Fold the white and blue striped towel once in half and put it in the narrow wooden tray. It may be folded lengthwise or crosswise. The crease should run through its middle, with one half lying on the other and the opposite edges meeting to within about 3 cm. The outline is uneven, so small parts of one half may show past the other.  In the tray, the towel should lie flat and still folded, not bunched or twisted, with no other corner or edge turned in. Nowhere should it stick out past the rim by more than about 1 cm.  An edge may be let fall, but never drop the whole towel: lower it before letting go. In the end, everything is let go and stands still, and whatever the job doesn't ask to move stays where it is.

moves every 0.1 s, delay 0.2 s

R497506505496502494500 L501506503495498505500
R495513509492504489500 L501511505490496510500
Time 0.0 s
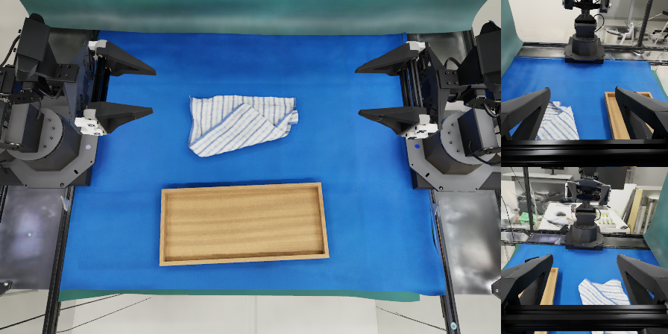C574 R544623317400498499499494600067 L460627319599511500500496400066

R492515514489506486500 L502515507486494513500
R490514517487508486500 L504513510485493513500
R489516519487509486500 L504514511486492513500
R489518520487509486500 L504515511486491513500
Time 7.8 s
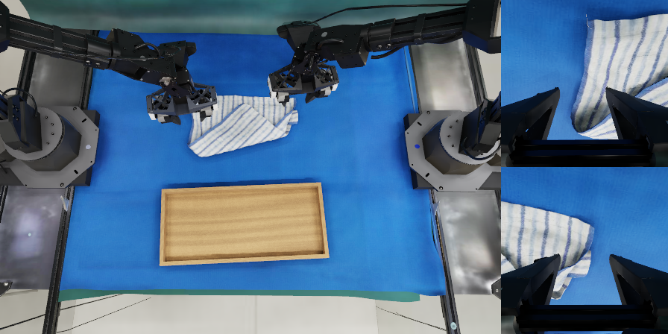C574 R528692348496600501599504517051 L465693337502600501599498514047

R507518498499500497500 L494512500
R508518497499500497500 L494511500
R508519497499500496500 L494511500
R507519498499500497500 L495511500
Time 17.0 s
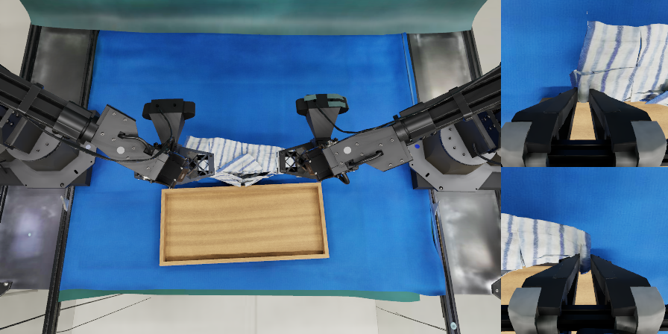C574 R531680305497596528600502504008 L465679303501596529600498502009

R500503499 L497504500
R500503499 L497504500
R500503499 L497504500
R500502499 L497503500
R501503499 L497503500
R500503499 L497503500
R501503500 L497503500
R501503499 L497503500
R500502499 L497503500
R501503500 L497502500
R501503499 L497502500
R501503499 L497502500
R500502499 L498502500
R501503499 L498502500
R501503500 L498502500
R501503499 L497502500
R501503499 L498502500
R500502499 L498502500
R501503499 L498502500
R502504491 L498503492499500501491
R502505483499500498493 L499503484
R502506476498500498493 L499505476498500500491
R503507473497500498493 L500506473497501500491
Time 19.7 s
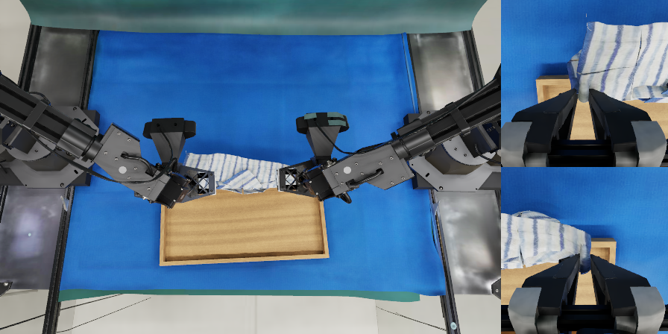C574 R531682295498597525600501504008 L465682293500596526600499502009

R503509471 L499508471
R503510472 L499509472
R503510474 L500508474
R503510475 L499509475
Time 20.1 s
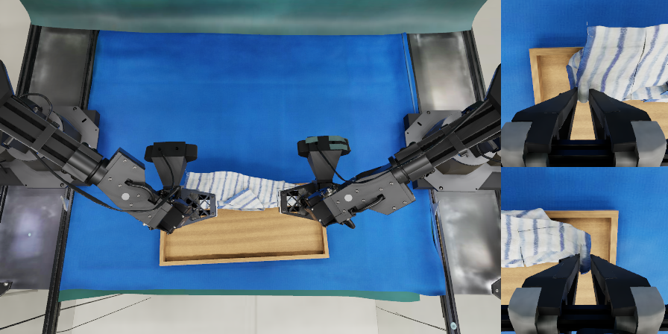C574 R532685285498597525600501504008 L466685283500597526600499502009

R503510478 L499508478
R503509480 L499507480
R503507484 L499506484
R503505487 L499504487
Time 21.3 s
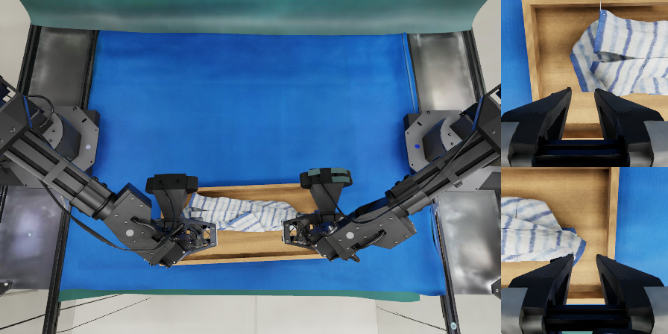C574 R534690273499597525600500504023 L465690271499596526600500503022

R500484501 L500482499
R501471500500500501510 L499468499499500499510
R501458499499500502510 L498457498498501498510
R509450499499500502519 L489450497498501498519
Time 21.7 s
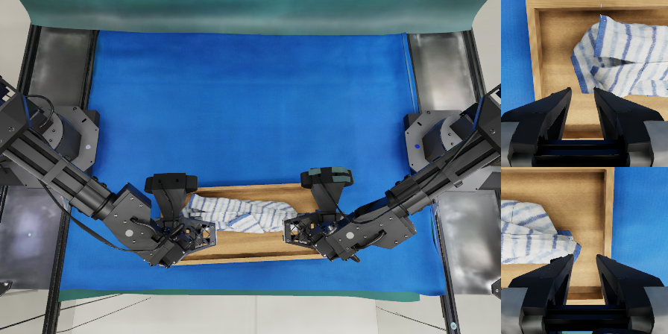C574 R535688273501597526600498504025 L465688271498596528600501503025

R517448499499499502514 L481447496498501498514
R528454500499499502521 L470453495498501498521
R535461500498499501515 L464461495498501498514
R526477502499500500508 L474477498499501499507
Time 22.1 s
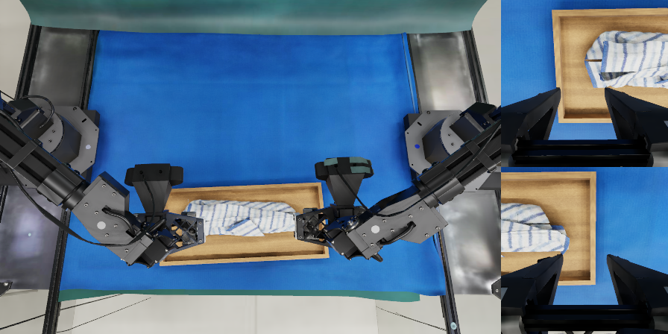C574 R539673273500597526600499504048 L460673271498596527600501503048

R512490503 L487490501
R503497503 L496497502
R501498502 L499498504
R501499502 L499499503
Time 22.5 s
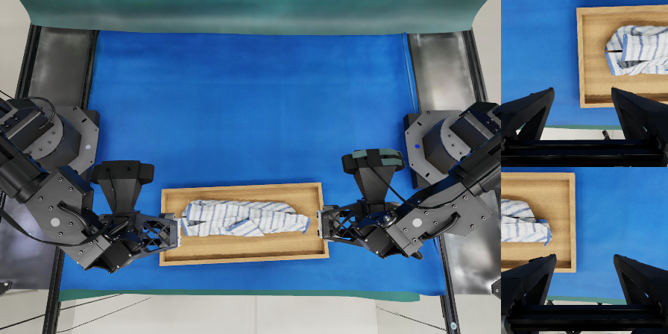C574 R547666273500597525600499505059 L452665269500596526600500501058

R501499502 L499499503
R501499502 L499498503
R500498502 L499498503
R500498502 L499498503
R500498502 L499499503
R500499501 L499499503
R500498502 L499498503
R500499501 L499498503
R500498502 L499498503
R500499502 L499498503
L499499503
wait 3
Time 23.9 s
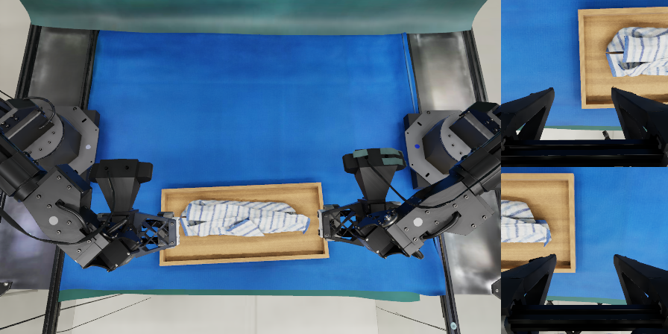C574 R547665273500597525600499505059 L452665269500596526600500501058

hold
hold
hold
hold
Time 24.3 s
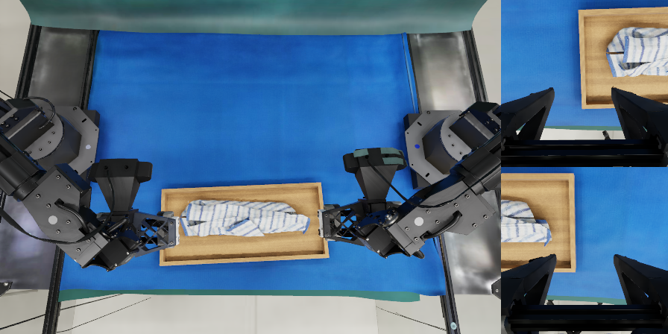C574 R547665273500597525600499505059 L452665270500596526600500501058

hold
hold
hold
hold
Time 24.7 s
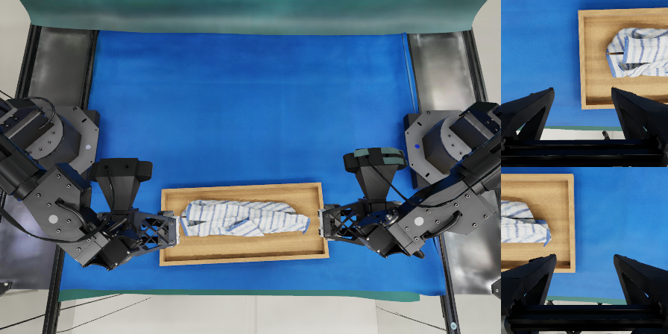C574 R547665273500597525600499504059 L452665270500597526600500502058

hold
hold
hold
hold
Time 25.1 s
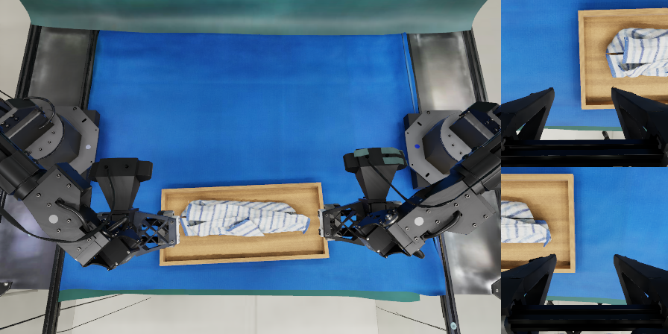C574 R547665273500597525600499504059 L452665270500597526600500502058

done
